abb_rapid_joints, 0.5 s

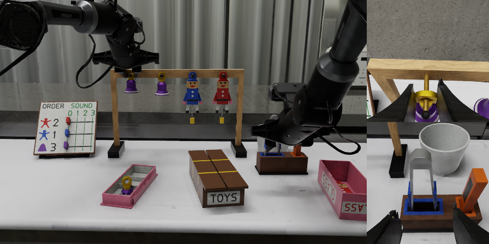R joints 7 106 -47 6 -23 -2, 462 -250 96, 85 5 -52, 6 -100 0, 50. L joints -24 131 -124 32 42 -43, 599 108 227, 82 4 -58, 6 -100 1, 19. Camera -271 -71 323, 97 5 -25, 5 -100 0
T_ROB_R: MoveAbsJ [6.8,105.7,-46.5,5.7,-23.5,-2.4], vmax, fine, tool0;
T_ROB_R: g_MoveTo 49.7;
T_ROB_L: MoveAbsJ [-23.5,130.7,-124.4,31.9,42.1,-42.5], vmax, fine, tool0;
T_ROB_L: g_MoveTo 19.0;

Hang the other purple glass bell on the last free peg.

T_ROB_R: g_MoveTo 50.4;
T_ROB_L: MoveAbsJ [-23.6,131.0,-125.0,31.9,42.3,-42.6], vmax, fine, tool0;
T_ROB_L: g_MoveTo 33.7;
